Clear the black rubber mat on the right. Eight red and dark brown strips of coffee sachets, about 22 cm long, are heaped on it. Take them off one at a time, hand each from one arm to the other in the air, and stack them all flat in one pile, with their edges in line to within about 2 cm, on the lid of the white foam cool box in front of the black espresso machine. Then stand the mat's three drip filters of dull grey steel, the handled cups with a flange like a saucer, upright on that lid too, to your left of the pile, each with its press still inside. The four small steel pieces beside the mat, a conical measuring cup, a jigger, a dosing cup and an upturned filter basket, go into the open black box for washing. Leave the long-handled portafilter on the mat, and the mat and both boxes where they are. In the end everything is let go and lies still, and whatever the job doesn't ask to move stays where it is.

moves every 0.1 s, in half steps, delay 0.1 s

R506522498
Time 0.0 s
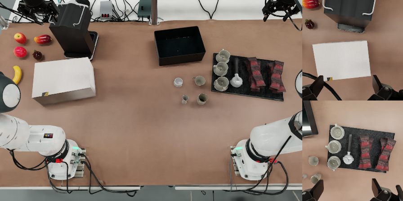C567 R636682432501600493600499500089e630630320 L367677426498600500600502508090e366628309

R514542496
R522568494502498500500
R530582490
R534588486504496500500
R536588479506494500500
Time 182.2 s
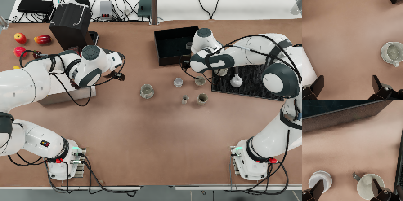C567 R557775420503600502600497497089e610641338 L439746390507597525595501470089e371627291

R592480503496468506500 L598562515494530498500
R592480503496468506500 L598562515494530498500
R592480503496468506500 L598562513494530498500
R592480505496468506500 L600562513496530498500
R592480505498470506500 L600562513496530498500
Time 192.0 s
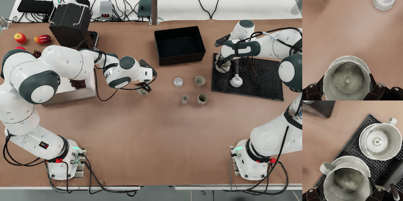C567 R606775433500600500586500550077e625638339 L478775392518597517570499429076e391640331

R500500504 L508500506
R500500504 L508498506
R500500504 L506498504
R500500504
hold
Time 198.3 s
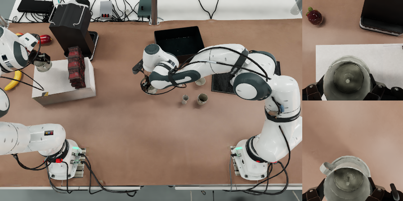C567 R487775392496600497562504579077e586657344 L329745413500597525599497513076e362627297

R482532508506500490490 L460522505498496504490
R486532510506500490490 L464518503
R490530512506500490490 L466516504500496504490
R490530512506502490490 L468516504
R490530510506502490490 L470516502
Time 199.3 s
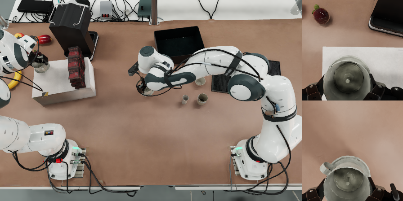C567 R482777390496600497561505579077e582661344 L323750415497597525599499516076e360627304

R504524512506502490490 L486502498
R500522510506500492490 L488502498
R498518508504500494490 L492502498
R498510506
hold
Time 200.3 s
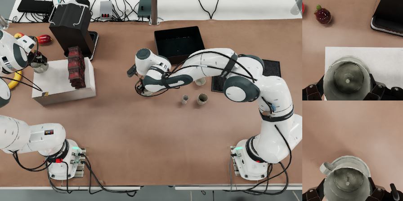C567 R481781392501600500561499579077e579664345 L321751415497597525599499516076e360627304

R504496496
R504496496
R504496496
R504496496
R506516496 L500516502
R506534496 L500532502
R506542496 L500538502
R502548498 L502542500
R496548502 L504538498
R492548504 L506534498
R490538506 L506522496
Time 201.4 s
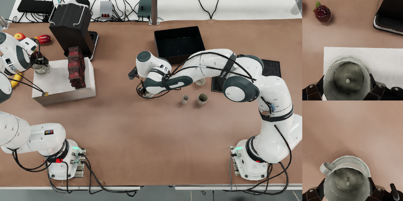C567 R484785390503600500561499579077e579665345 L320756416496597524598500517076e359628309

R488528506 L508512496
R488520506 L508504494
R486516508 L508500494
R490514506 L508498494
R492512504 L508498494
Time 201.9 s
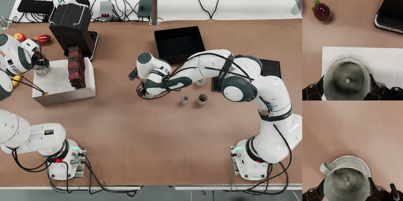C567 R483788391501600500561499579077e579667346 L320759416496597524598500517076e359628311

R494508502500500502514 L508500494500500498514
R496502502500500502513 L508500494500500500514
R498502502500500500513 L508500494500500500514
R500500502500500500510 L506498496500500500509
R500482500 L504474494
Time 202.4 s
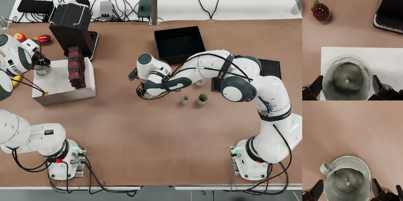C567 R482789391500600500561499579090e578667346 L321759416496597524599500517090e359628311

R500464500 L502452494
R500440500 L502424492
R504420496 L504402488
R516406494 L520396482498502500500
R526400490496502496500 L532400476496504502500
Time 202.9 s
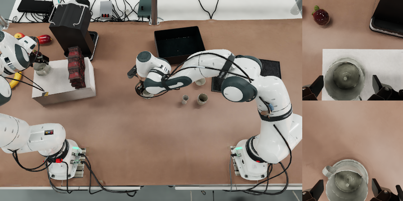C567 R480784393499600502561499579089e579666345 L322751416498596526599498515090e360627305

R548416497494506498500 L550414469496506502500
R568436503492510498500 L565430463494508502500
R586462507490512498500 L571440459494510504500
R598478507490514498500 L573446453494510504500
R600486505490514500500 L573448453496510504500
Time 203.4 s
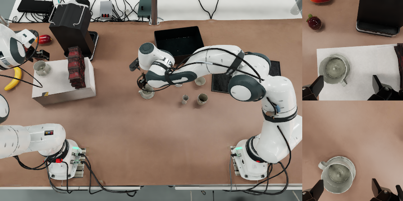C567 R486773399500600504564496576089e583660344 L333736413501596527600497507090e363627291

R596486503490514502500 L573448453496510506500
R592484503492512502500 L575452459496510506500
R592484505492512502500 L577456463496510506500
R590484507494512502500 L580466473496510506500
R590484507494512504500 L582474481496510506500
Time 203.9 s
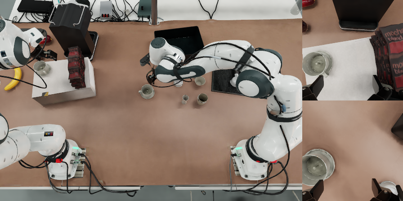C567 R501774405502600503571497570089e590655345 L349728409504596526600497497090e365628279

R592484509494512504500 L584484491496508506500
R592484509494512504500 L584490497496508504500
R592482509494512504500 L586494501496508504500
R592482509494510504500 L586496505496508502500
R590482509494510504500 L588496509496508502500
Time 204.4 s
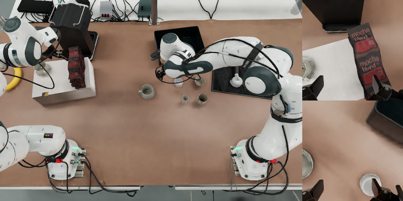C567 R515774412502600503577497563089e596651345 L367725408505596526599499486090e366629276

R590484509494508504500 L590496515496508500500
R588484509494508504500 L592496519496508500500
R588484509494508504500 L594498525496508500500
R586484509494510506500 L596504527496508500500
R586484509494510506500 L596510529494508500500
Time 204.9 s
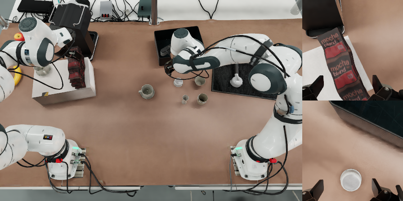C567 R529774419503600502582497557089e601648345 L384725408507596526597500476090e366628277

R586484509496510506500 L596520527494508500500
R586484509496510506500 L596526523496508500500
R584484509496510506500 L596534519496508500500
R584484507496510506500 L596538513496508500500
R582484509496508506500 L594542505496508500500
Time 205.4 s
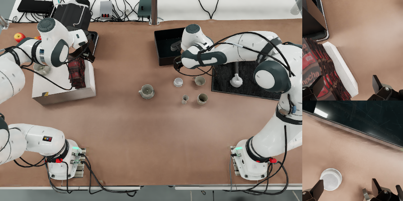C567 R543774426502600502587497549089e606646345 L401728409509597525594500467090e367627282

R582484509496508506500 L592544503496508500500
R582484509496510506500 L590548499496508498500
R580484509496510506500 L590550497496508498500
R580484509496510506500 L590552495496508498500
R578486509496510506500 L590554493498508500500
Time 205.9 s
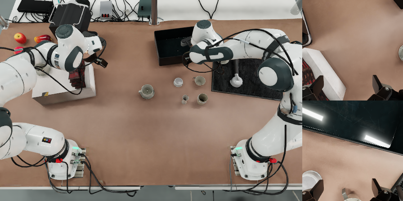C567 R557774433503600502591497542089e610645346 L417735406511597523591500457090e369627288

R578486509496510506500 L590554493498508500500
R578486509496510506500 L590556491498508500500
R576484509496510506500 L588556493496510500500
R576484511496508508500 L588556493496510500500
R574484511496508508500 L590554495498510502500
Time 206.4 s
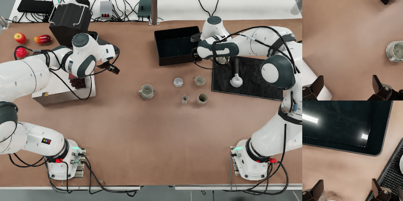C567 R571774440504600502594496534089e614645347 L433744401514597522586499449090e372627296

R574484513496510508500 L592552497498510502500
R572484515496510508500 L594552499498510502500
R570482519498510508500 L596554499498510502500
R568484521498510508500 L596556501498510502500
R568486521496510508500 L596556499498510502500
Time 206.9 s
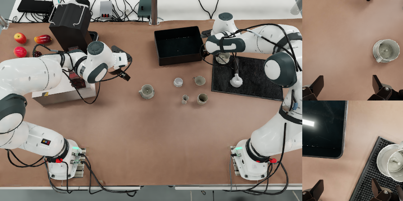C567 R586774445504600501596496526089e618645348 L448752397515597521581500441090e376628304

R566488523496510508500 L598558499498510500500
R566490523496510508500 L598556499498510500500
R566494525494510508500 L600558499498512500500
R564498525494508508500 L598556499498510500500
R542502515494504508500 L576544503498506500500
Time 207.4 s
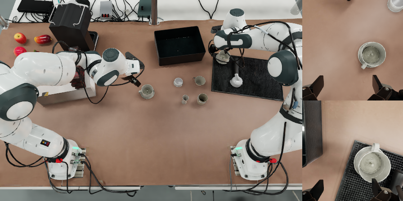C567 R600772452504600503598496518089e621646349 L463760393517597519575500434090e382631315

R536504513494504508500 L568540505498504500500
R528504510492504508500 L560536509498504500500
R528500510492504510500 L556532509500504500500
R524500508492504510500 L550530511
R520500506494502510500 L544528511500500500500
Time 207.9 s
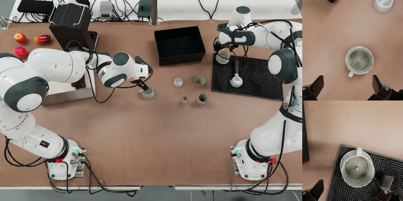C567 R608772456504600503599496513089e623647351 L474766391518597517570499429090e386634323

R516500502494500508500 L538526513
R512500500494500508500 L534524514500500500500
R508500498494500508500 L532524514
R508500498494500508500 L530522514
R510500498494500508500 L528522514502498502500
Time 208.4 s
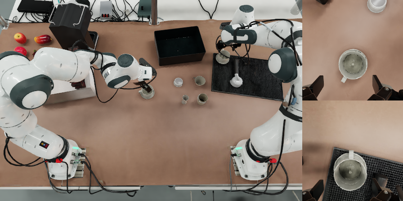C567 R612772458504600503599496511089e625648352 L479768390519597516568499427090e389636326

R510500498494500510500 L528522514
R506500496494500510500 L524520514
R502500494492498510500 L518518516
R498498492492498508500 L514514518
R494498492494496508500 L510512520
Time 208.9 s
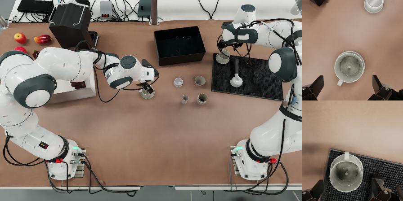C567 R614772459504600503599496509089e625648353 L481770389519597516568499426090e390637327

R494498492494496508500 L510512518
R494500492494496508500 L510512518
R496500492494498508500 L508512514
R498500496496498506500 L508510510
L504508504
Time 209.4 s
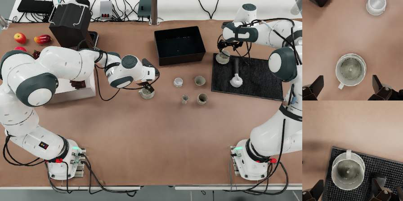C567 R614772458501600500599499510089e625649353 L482771391519597517569500427090e391638329

hold
L498498498
L494494498
L494494498
L494494498
L494494498
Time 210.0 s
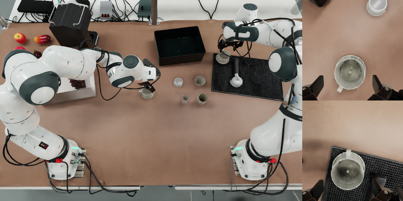C567 R614772458500600499599500511089e626649353 L483772391518597517569499428090e392640331

L494494498
L494494498
L496494498
L496494498
L496494498
L496496498
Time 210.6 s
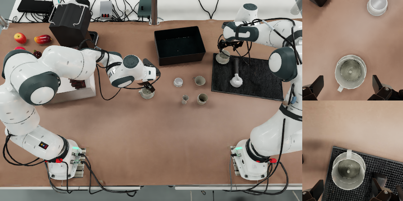C567 R614772458500600499599500511089e626649353 L483772392518597517569500428090e392639330

L496498496
L496500496
L496502496
L496502496
L498502496
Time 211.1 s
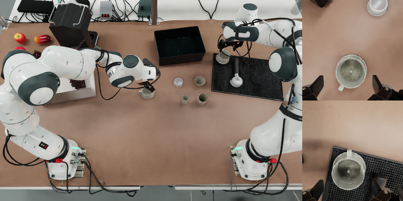C567 R613772458500600499599500511089e626649354 L483771392518597517569500428090e392639330

R500520502 L502520500
R498542504 L506538502
R498560506 L510560504
R498572508 L516578506
R498568510 L522588506498502494500
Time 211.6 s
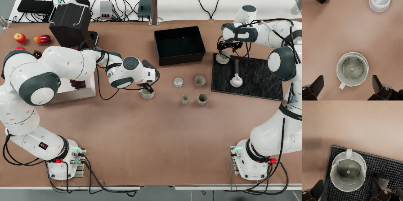C567 R613777457500600498599501511089e626650355 L481774391516597518569502428090e392640330

R498558510 L524590506496502494500
R500544508 L524578508496502494500
R500534506 L522564510
R500520506 L522550512
R500510508 L522542512
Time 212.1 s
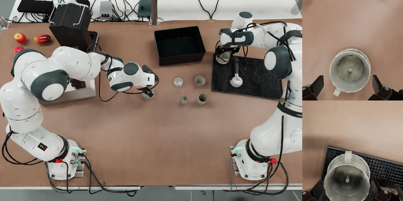C567 R613786457499600497599501511089e626654359 L480785390516597516569501427090e396644335

R500506508 L522534512
R500502508 L524526512
R500502508 L524522512
R500502508 L524520512
R500500504504500498492 L524520512
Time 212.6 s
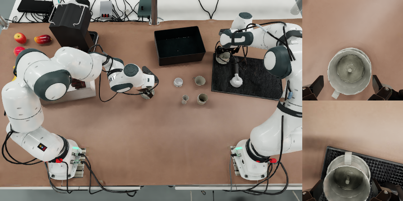C567 R613787457499600498599501511089e626655359 L480788390517597516569501427090e398646336

R502500502504500498492 L524520512
R502498498502500498485 L520518512500500496492
R502496496500500498492 L516512508500500498492
R502494494500500498485 L508504506500500498485
R502490494500500498490 L504494502500500500493
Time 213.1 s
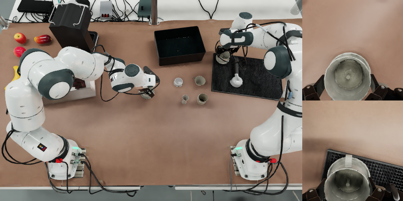C567 R613786458499600500599501511077e626655359 L483790391518597516569499427082e399648338

R502488494500500498460 L500486500500500500485
R502484494500500498460 L496482498500500500491
R502484494500500498460 L496480498500500500460
R502484492 L496478498500500500460
R502468492 L494454498500500500460
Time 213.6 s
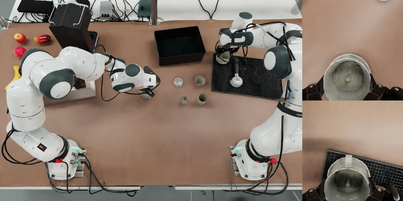C567 R613786458499600500599501511077e626655359 L483790392519597516569499427076e399648339

R502450492 L492434498
R502426492 L478410500500498502490
R502406490 L458392501500494504490
R502418486 L452408499
R502438484 L454430491
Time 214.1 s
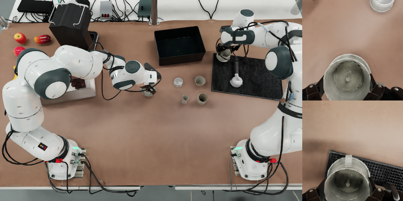C567 R613780460499600501599501511077e626653357 L485782394520596518571498429076e397646337

R502460482 L458458481
R502478480 L464476475496504504490
R502484480 L468484476496504504490
R502484480 L470482480496504504490
R500484484 L474480486
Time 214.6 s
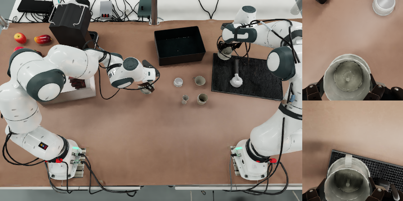C567 R613776459499600501599501511077e626651355 L482778394519597518571499430076e394642334

R500484488 L480478492
R500488490 L488482496
R500494492 L496490498
R502500494
L506504500
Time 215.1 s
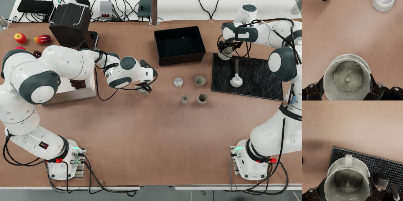C567 R613774457500600500599500511077e626649354 L479775392518597517570500429076e391640331

R502504502 L506508502
R502502504 L508508502
R502502506 L508508504
R502502506 L508508504
R502502506 L508508504
R502502506 L508506504
R502502506 L508506504
R502502506 L508504504
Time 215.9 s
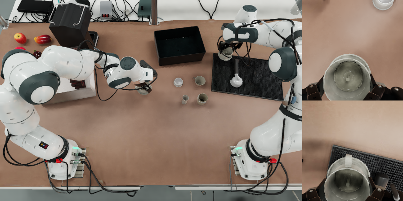C567 R613774457500600499599500511077e626649353 L478775392517597517570500429076e391640331

R500502506 L508502506
R500502506 L506500504
R498502506 L504498504
R498502504
hold
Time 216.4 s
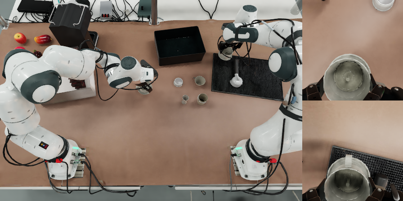C567 R613774457500600500599500511077e626649353 L479776392518597517570499429076e392640332

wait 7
R500478504 L478482504500496500490
R500456504 L456464511500492500490
R490436496 L434448517500490500490
R482422484 L412434519502488502490
R464426466496502498490 L398428515502486504490
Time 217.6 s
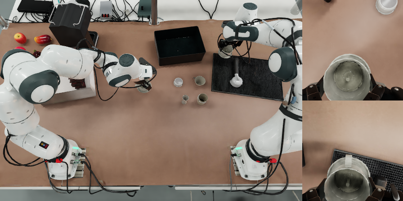C567 R612770460500600501599500511077e625648353 L477773395519597517572497431076e390639330

R449434451 L394426507502484504490
R439454443496504500490 L396426503502484504490
R435472435 L396428501502486504490
R435484431496504500490 L398432501502486506490
R435488429 L398434501500486506490
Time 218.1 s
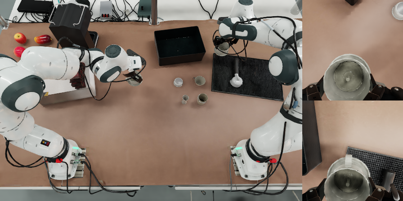C567 R602762456500600501600500509077e622645349 L463761400518597519578497438076e383633321

R437488431 L400436501500486506490
R437486435498504500490 L400436503500486504490
R439484437 L398436505502484504490
R439484439 L396436507502484504490
R439484439502502498490 L396436507502484506490
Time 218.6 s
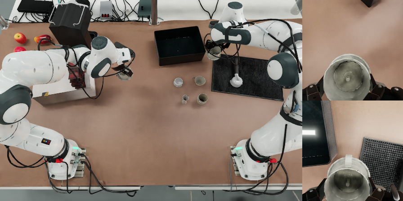C567 R588763449500600499600500506077e619643346 L449751404516597520583497445076e377629309

R439486439502502498490 L398436505500484506490
R441486439502502498490 L400436505500484504490
R443486441502502498490 L402436505500486504490
R445486441 L402438505500486504490
R447486443502502496490 L402438505500484504490
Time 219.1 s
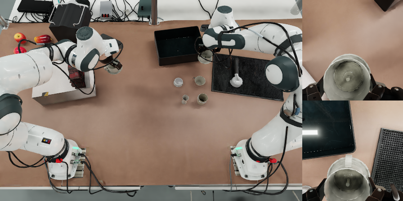C567 R574763441499600499600501504077e615642343 L434740408514597521588498452076e373627300

R447486443502502496490 L404438505500484502490
R445486443 L404438505500484502490
R445486445502502498490 L406438505500484502490
R447486445 L406438507498484502490
R449486447502502496490 L408438505498484502490
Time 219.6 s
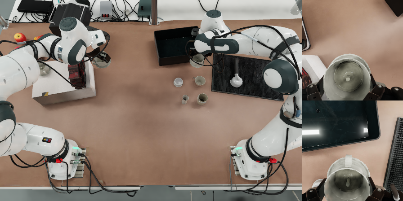C567 R560763434499600499600501501077e612642341 L419730412512597523592498460076e370627292

R449486447 L406440507498484502490
R449486447502502496490 L404446503498484502490
R447486447 L400452499498484502490
R447488449502502496490 L396462491498484504490
R447490451 L392470484500484504490
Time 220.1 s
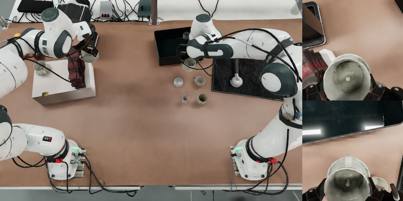C567 R547762427499600499600501499077e608642339 L404721414510597524595498469076e368627287

R447492453502502496490 L390478478500484504490
R445494455 L388488472500484504490
R445498459502502498490 L386494464498484504490
R443502461 L387498462498484506490
R440508465502502498490 L387498460500484506490
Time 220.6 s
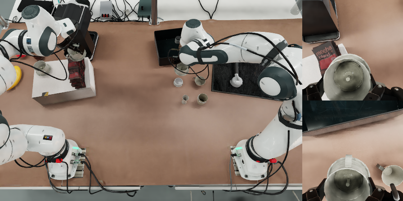C567 R535762418499600499600501496077e605642338 L387718414509597524597497478076e366627282

R436512467 L387498460500484506490
R432518469502502498490 L385498460500486508490
R432522471 L383496460500486508490
R432524471502502498490 L383500458500484508490
R432526473 L385506456498484508490
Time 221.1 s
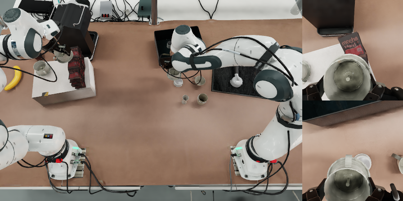C567 R523764411499600499600501494077e601643337 L369718411508597525599496486076e366628277

R432526473502502498490 L391518450498484508490
R432526473 L395526447498484508490
R432526473502502498490 L405538443498484508490
R432526473 L411546443500484510490
R432526473502502498490 L417554443502484510490
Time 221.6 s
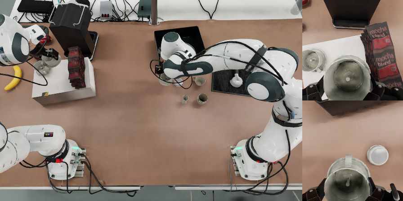C567 R511769405500600499600500491077e594647339 L353723405506597524600495496076e366629275

R430528473 L423560443502484510490
R430528473500502498490 L425562443502486508490
R430528473500502500490 L427562441502486508490
R432526473500502498490 L427560441502486508490
R436526473502502498490 L429558443502486508490
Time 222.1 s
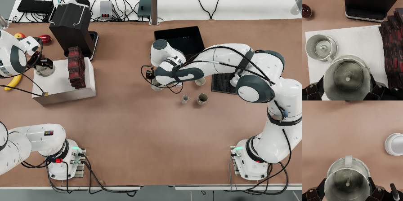C567 R498774398500600499599500489077e587653340 L341735398503597524600496505076e366629274

R454518481 L445540455502490508490
R460514483 L451536459502490508490
R466512488500500498490 L455532463502492508490
R468510490 L454532465502492508490
R474508492 L456528467500494508490
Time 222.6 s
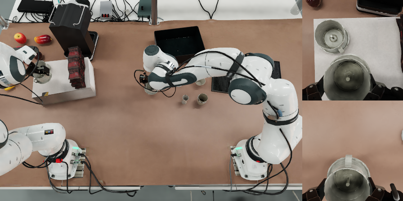C567 R489778394499600499599501487077e582657340 L334743392501597525599496512076e366629274

R478508492500500496490 L460526471500494508490
R484506492 L464522475500496508490
R488504494 L466520480500496508490
R490502494 L468520480498496508490
R492502496 L468520480498496508490
